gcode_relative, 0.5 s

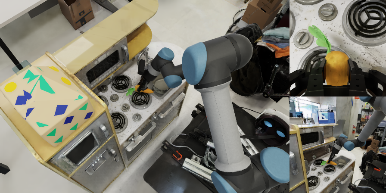R 700 -32 146, 27 41 -87, 65 -74 -15, 29. Camera 181 439 1226, 36 -36 -86, -71 -71 0

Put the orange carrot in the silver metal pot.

G91 G1 X-14.0 Y-102.0 Z-10.6 A1.3 B-5.6 C3.0 S0.3
